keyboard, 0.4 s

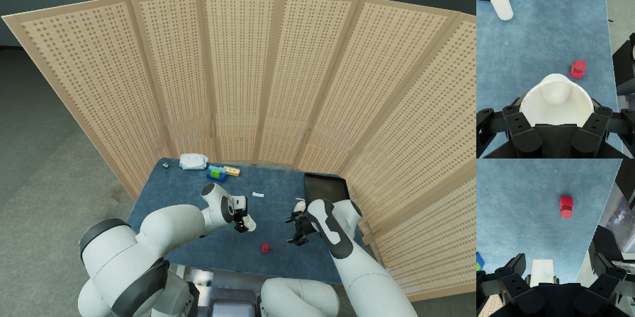R 266 911 358, -59 81 5, -7 1 -100, 85. L 74 959 420, 54 84 -5, -5 -3 -100, 65. Camera 1148, 3 75 66, 100 -3 0

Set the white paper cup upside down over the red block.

R> a10 f19 s9 j7 L> d34 f2 s29 l8 x1
